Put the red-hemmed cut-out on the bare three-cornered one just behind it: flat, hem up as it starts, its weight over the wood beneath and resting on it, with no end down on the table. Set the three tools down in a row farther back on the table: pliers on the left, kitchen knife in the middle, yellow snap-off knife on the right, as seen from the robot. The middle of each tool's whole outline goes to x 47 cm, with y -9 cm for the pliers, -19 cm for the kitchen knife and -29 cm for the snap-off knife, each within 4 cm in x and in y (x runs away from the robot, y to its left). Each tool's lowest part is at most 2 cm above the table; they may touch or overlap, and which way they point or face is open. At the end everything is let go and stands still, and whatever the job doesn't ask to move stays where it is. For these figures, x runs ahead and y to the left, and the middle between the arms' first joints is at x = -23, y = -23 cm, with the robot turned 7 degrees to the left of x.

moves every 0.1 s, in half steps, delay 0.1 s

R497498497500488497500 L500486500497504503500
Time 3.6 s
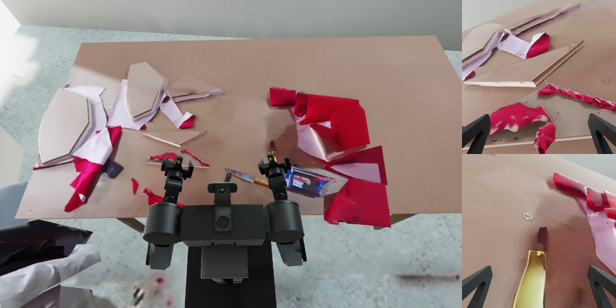C562 R550786392501537593595470511099e574805283 L435784390500535594595529489099e410804281

R496496495501476494500 L500470503497510503500
R504488492503458485500 L495446509500522510500
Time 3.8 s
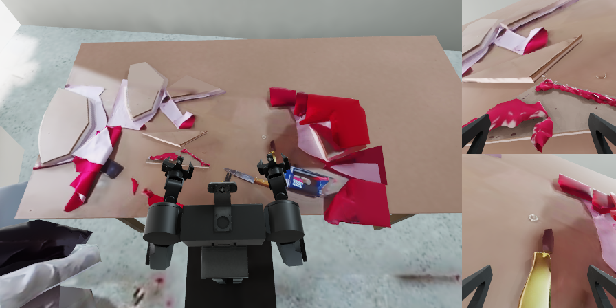C562 R547785392492537593594471519099e578803283 L436785390503540592594529484099e407803282

R506486485503446482500 L488434510501530517500
R511492481502440478495 L474442516499536524500
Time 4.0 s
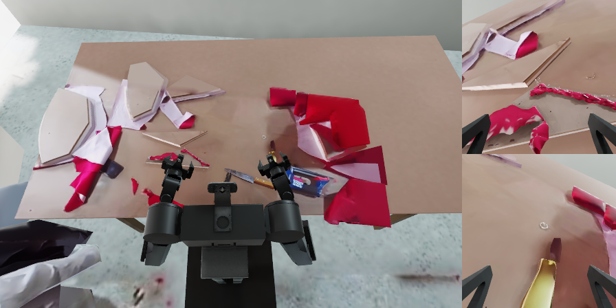C562 R545782391474534590586465538099e590797284 L436781390513542590590532472099e398799287

R508498481502438478495 L474454519499540527500
R512502486501440476494 L469468522494538528500
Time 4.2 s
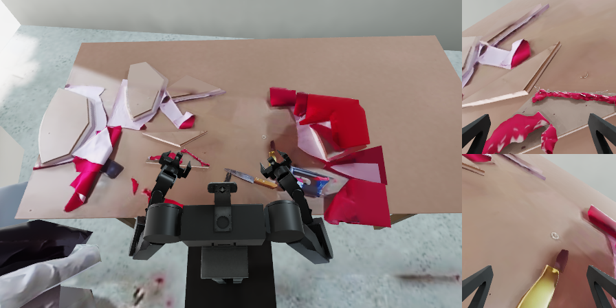C562 R543780388454534582571459557095e603787285 L436776390524545586581539457099e387792291

R512500490502440478500 L466484525487536526500
R512492496505440478500 L466490528482532525500
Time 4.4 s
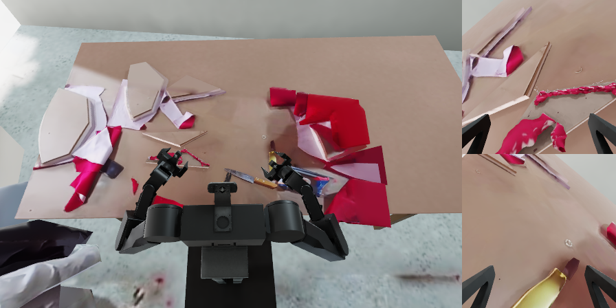C562 R543780385439537570553453571092e613777288 L434775391533551579570543443099e377783296

R509490498508440478500 L469496528476532527500
R506494495508442478495 L474502526473530527500
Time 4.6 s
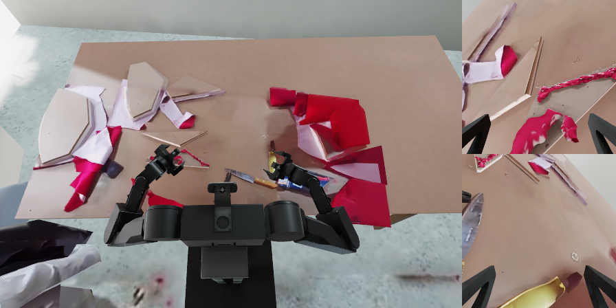C562 R542779383426539555531448579092e619769294 L433775392538561569557543430099e369774303

R506496498510442477495 L472504525472526525500
R505494496511442476494 L476510524468524524500
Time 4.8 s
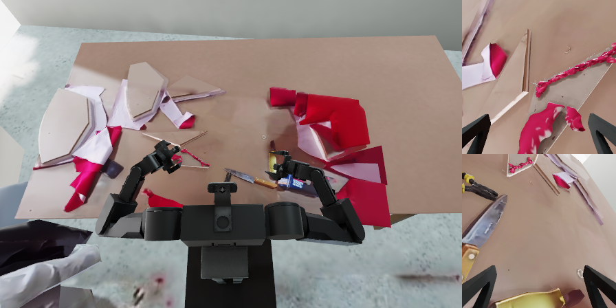C562 R541779380418543538508443582088e621765301 L431776393538572558545540420099e365766310

R504492499514442476500 L474512526463520524500
R501490492515440477496 L476514524463518524500
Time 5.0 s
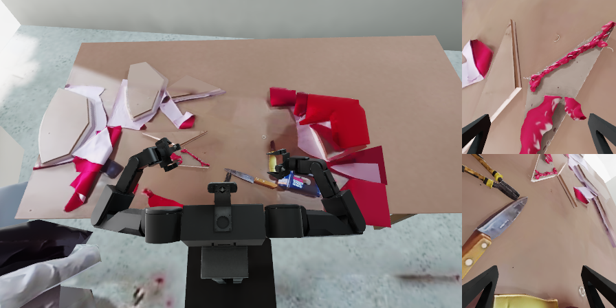C562 R541779379416549522484439578085e622762309 L430777394536582544533532411099e364760318

R497490490515440480500 L476516524463516524500e494420582
R495492484515440477495 L479520522462514523500e500420580
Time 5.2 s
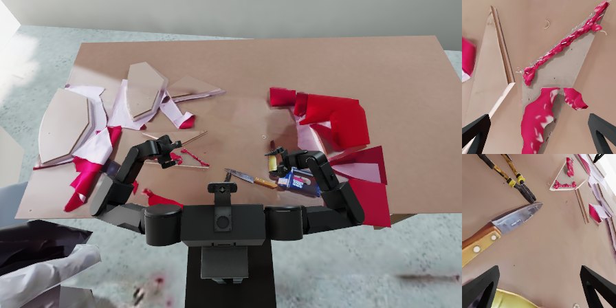C562 R540778379416553506465436568083e622758317 L429780396532590529524522405099e364753326

R496498480517438473500e514410566 L472520520461514529500
R496500475521438475495 L481532518466510522500
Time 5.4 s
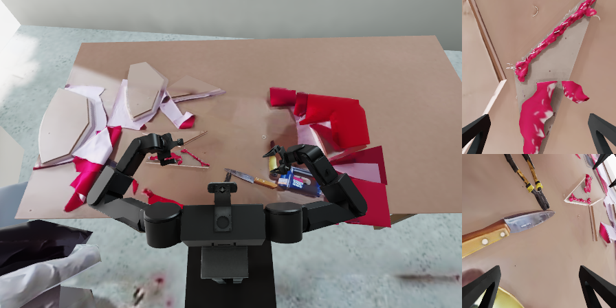C562 R539778377421560492445435553079e623750324 L425782396523596515516511402099e364746333

R497504474521440475500 L492542519473508514500
R499506473521440475495 L503546510484506505500
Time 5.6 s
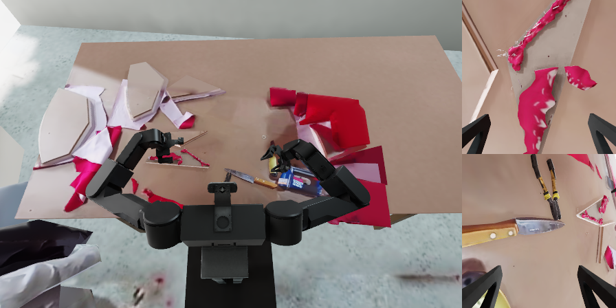C562 R539778375429568481430437534077e623744330 L423786397516599504512502401099e365742338

R496504475525440477500 L506542511e509484521
R492506478526440479495 L509532505e503480513
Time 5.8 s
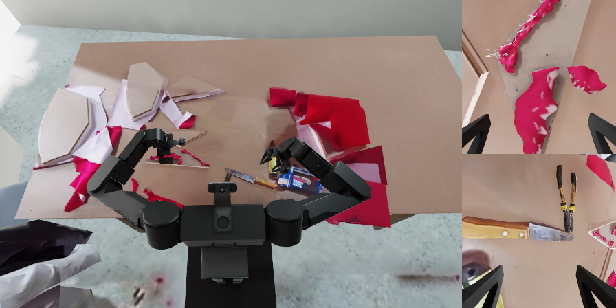C562 R539779373440576474420441511074e622740334 L425790398518598503511501401099e366740341

R493508475525440480500e488450543 L498522501
R488506479529440482495e485448543 L493502508
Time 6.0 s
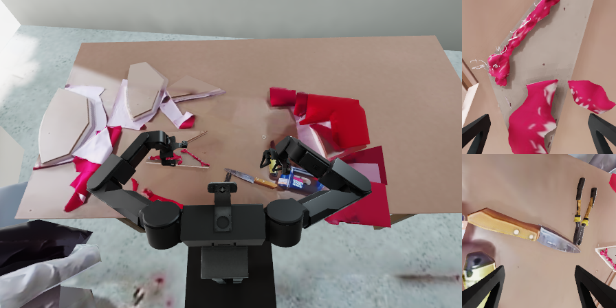C562 R538780371451582469417446489071e621735338 L426794397517599501510500401099e366740342

R495508481532440479500 L493496508
R490512475530440483495 L495494507e496462508
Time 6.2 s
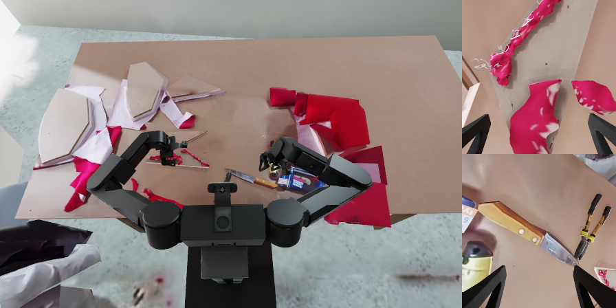C562 R538780370464589472418456464068e620732341 L425794397517599501510500401099e367739342

R487514474531442485500 L495494507e496454508
R490512475536442487495e487456528 L484490505
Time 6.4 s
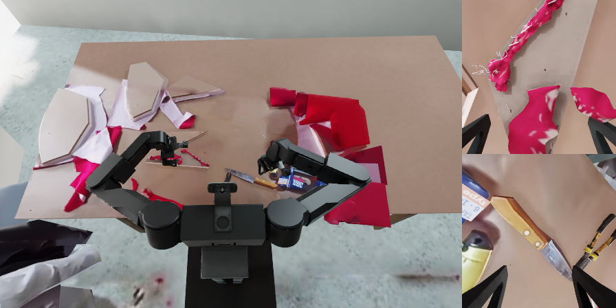C562 R537782368475594477425466443065e619730344 L426794398517599501510499401099e366736343

R488512476537442488500e487448528 L490494503
R498514478536444484495 L500496503
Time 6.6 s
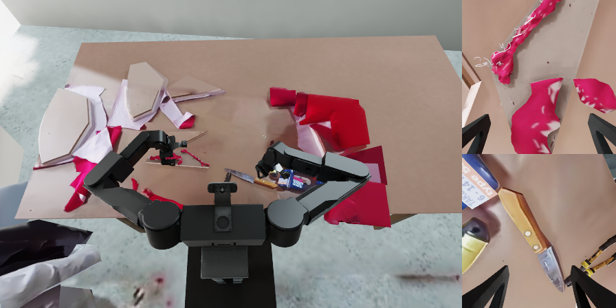C562 R536784367483598487438479425062e617726347 L425793398516599502511500401099e366735343

R491522473531446488500 Le499470506
R491532476525458493500 Le499466508
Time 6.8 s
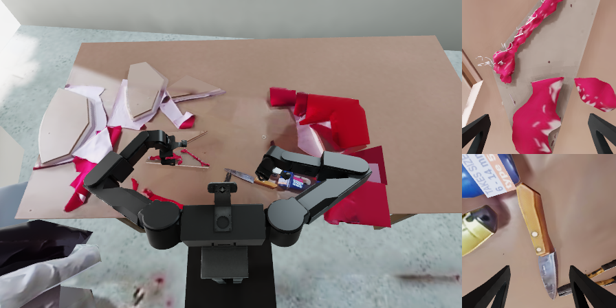C562 R536786366489599497453492412059e616725348 L426794398518598501511499401099e366733343

R492540481517468496500e485490520 L491496502
R499542486505484496500e487490518 L500496503
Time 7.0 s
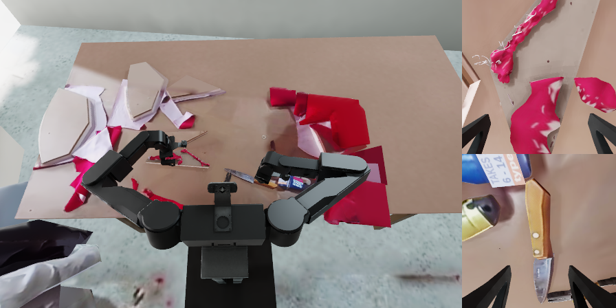C562 R534790364489599504463499407059e615725350 L424793398516599502511500401099e366732343

R505534491501494494500
R501514504
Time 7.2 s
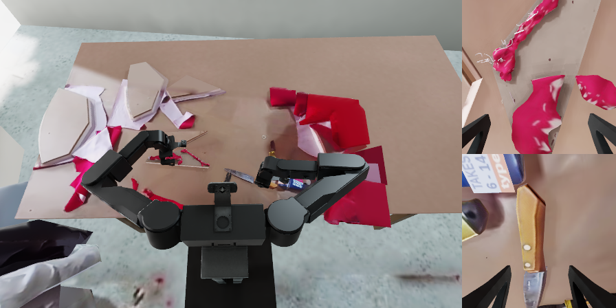C562 R534792363490599504466501406059e614724351 L424793398517599502512500401099e366731343

R503510497 Le502482506
R502506496 Le501484504
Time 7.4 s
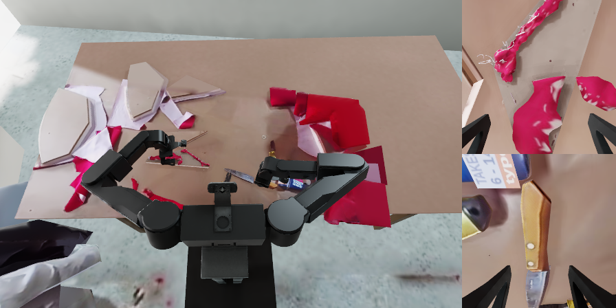C562 R534793363491599505466501406059e614724351 L425793398517598502512500401099e366730344

R502506496
R502506496
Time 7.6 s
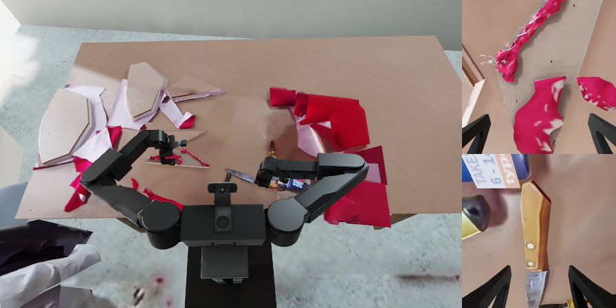C562 R534793363491599505466501406059e614724351 L424793399517599502512500401099e366729344

R503506497
R502504499
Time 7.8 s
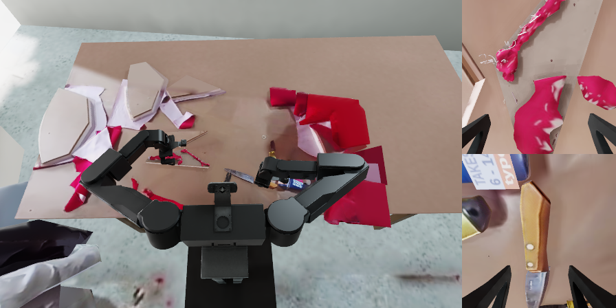C562 R534793363491599504466501406059e614724351 L424793399517599502512500401099e366729344

hold
hold
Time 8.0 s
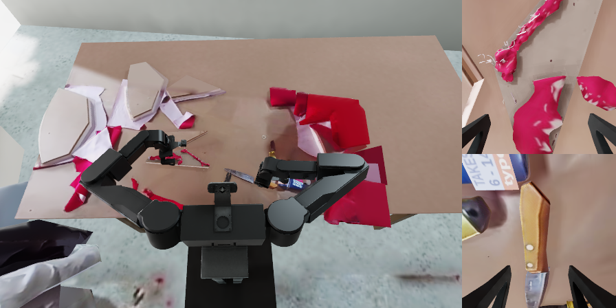C562 R534793363491599504466501406059e614724351 L424793398517599502512500401099e366729344

hold
hold
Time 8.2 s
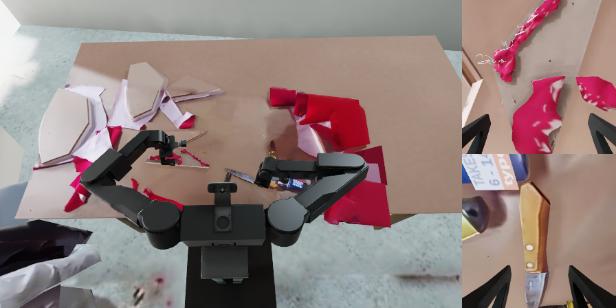C562 R534793363491600504466501406059e614725352 L424793398517599502512500401099e366729344

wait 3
R507504502500502500500 L501502504
R513506507500504500500 L503506507500504500500
R515514506 L503516507
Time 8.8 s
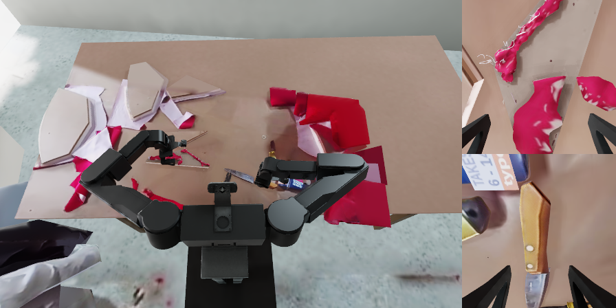C562 R534794363491599504466501406059e614725352 L424793398517599502510500401099e366729344

R511518504 L505522509
R509526498e498496504 L507534505
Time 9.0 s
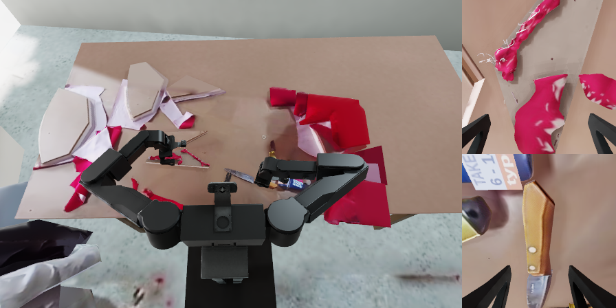C562 R535796364491599504466501406059e614725352 L423794399516599504510502401099e366729344

R507528499e495496507 L511542501
R510522502 L515542496493502498500
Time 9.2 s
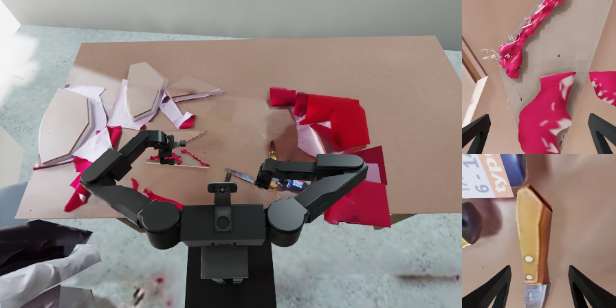C562 R536800362491600502466499406059e614726352 L423797400516599504511502401099e366730344

R506510511 L516534497
R503508507 L513526500
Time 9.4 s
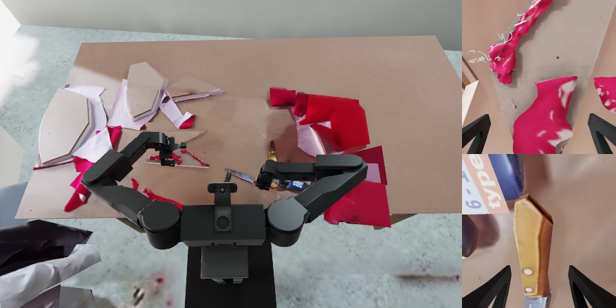C562 R536801363491600504465500406059e613726352 L423799400516599503510502401099e367731345

R501504504 L512524498
R501504502 L512518498
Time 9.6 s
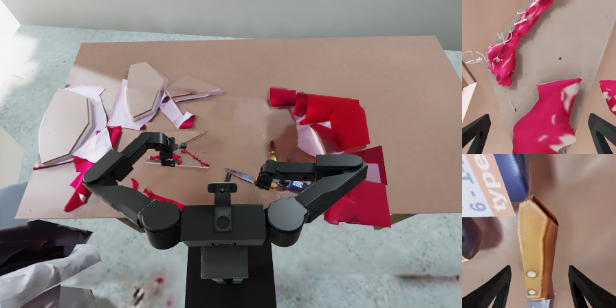C562 R536801364491600504465501406059e613726352 L423800399516599503510501401099e367732345

R500504500 L514516499
L514516499
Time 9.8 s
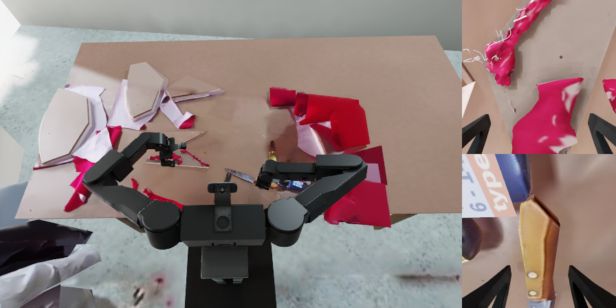C562 R536802364491600504465501406059e613726352 L423800400516599503510501401099e367732345

Re495490507 L514516499
R500502500500500500460e495490507 L514514499497500500460
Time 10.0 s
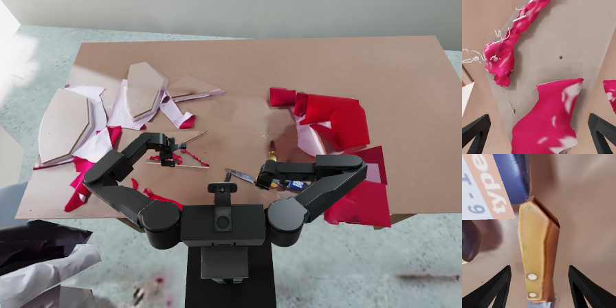C562 R536803363491600503464500407059e613726353 L423800400516599503510501401099e367732345

R501496504500500500460 L514514499497500500460
R499494506500500500460 L512510498499502498460
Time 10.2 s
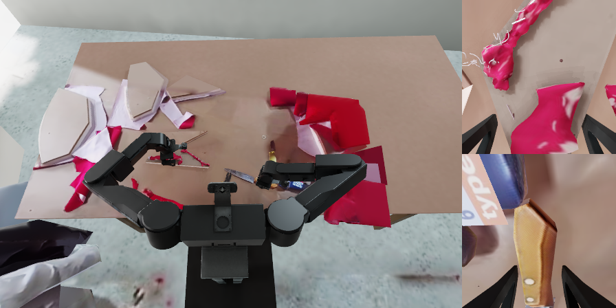C562 R536803363491600503465500406027e613726353 L424801399516599502510500401068e367733345

R499494506500502500473 L507506499499500498460
R499494506501502502473 L504506499499500498460
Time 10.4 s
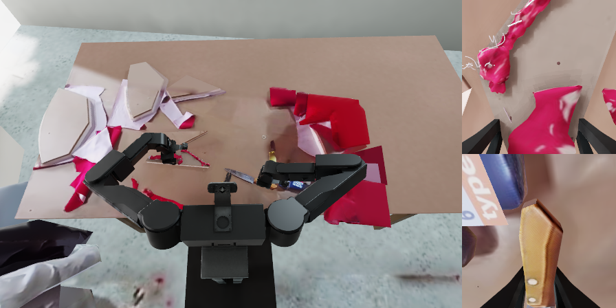C562 R536803363491600503465500406027e613726353 L424801399516599502510501400068e367733345

R500496503501500502473 L504506499499500498460
R498482510 L504490499
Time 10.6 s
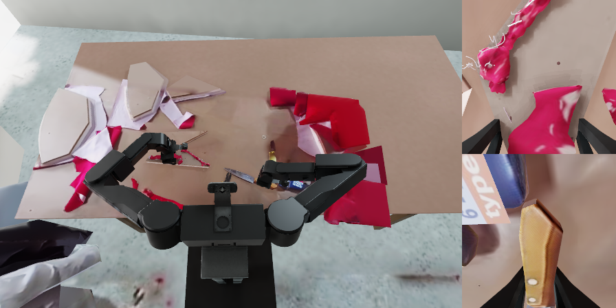C562 R536803363491600503464500407027e613725353 L424801400516599502510501400068e367733345

R498466517 L504476499
R497452518 L506456501
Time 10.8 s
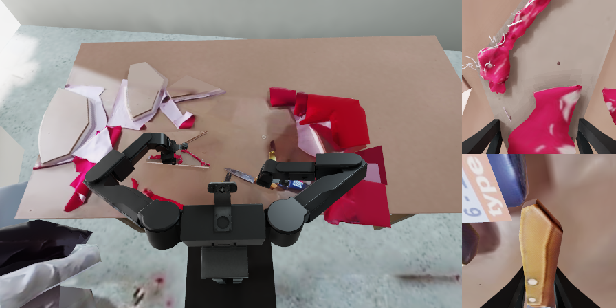C562 R537800363492600501465498406027e613724353 L424801399516599501510499401068e368733345

R495444519 L504440505
R498456510 L502438509
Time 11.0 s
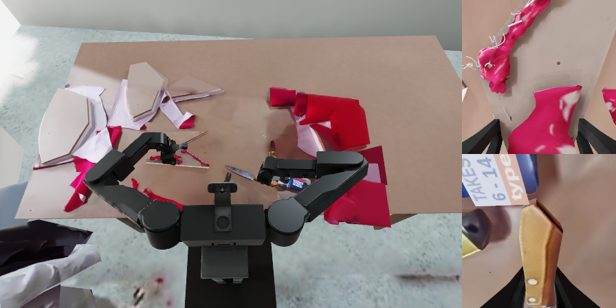C562 R536795366492600503464500407027e613721353 L425798398516599499510497401068e368732346

R497470500 L501450507
R498484494 L496470501e493470495
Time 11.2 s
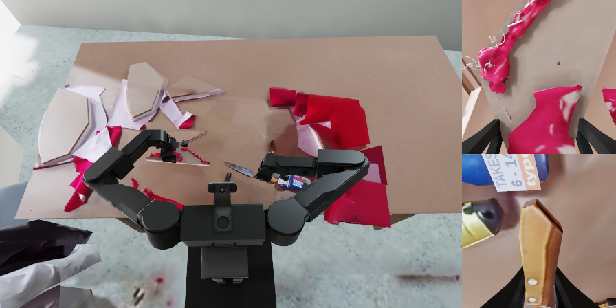C562 R536793367492600503464500407027e613720353 L426795399517599500509498400068e368730346

R497492497e498488501 L493476501e493474495
R500496497e498490501 L488480502
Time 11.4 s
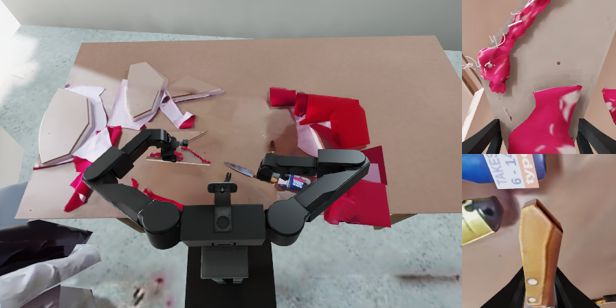C562 R535792367491599504464500407027e613718353 L426794399516599500509498400068e368729347

R503498495 L488482502
R501502492 L488482502
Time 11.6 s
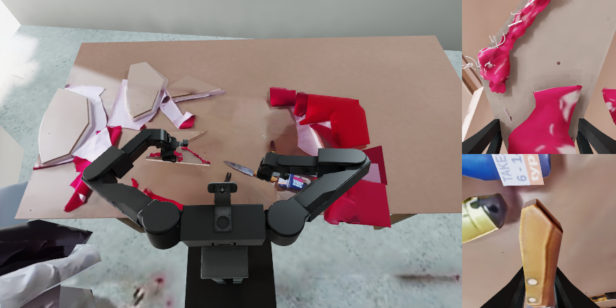C562 R535791368491600505464501407027e613718353 L426794399516599500509498400068e368728346

R501500492 L488482502
R499502493 L494486502
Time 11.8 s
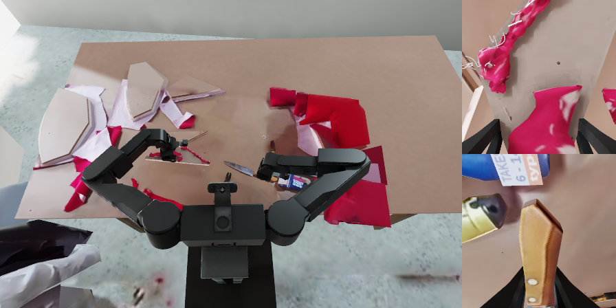C562 R535791367491600504465501406027e613718353 L425793399516599501510499401068e367727346

R501502494 L500492500
R502502496 L502496499
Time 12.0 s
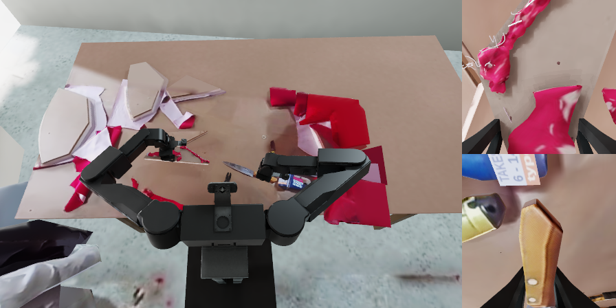C562 R535791367491600504465501406027e613718353 L425792399516599501510499400068e367727346

L500496500
L498496501
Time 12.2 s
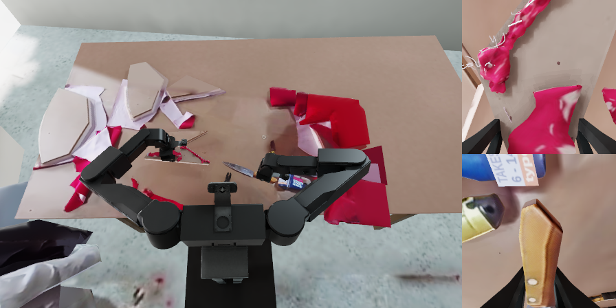C562 R535791367491600504465500406027e613718353 L425792399517599501510500400068e367727345

hold
hold
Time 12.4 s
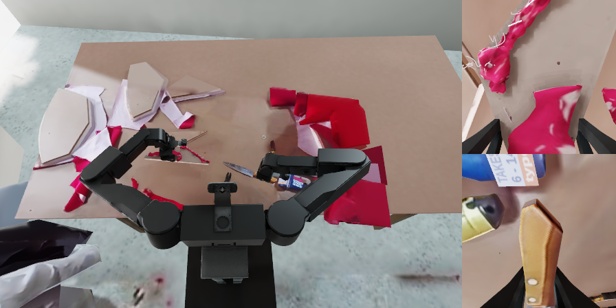C562 R535791367491600504465500406027e613718353 L425792399517599501510500400068e367727345

hold
R494498521500510500490 L497500513
R484496541500518500490 L496498524
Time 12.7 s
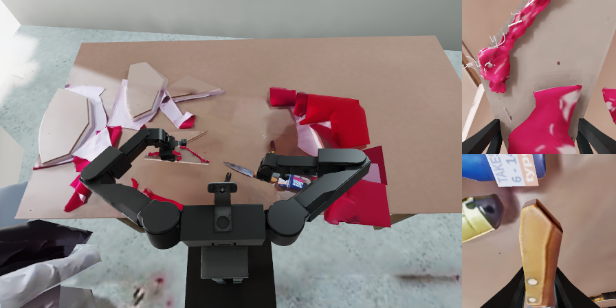C562 R535791367491600503462499407027e613718353 L425792399517599501509500400068e367727345

R469492579502528499490 L496498547500502500490
R451488611503538500490 L499498562
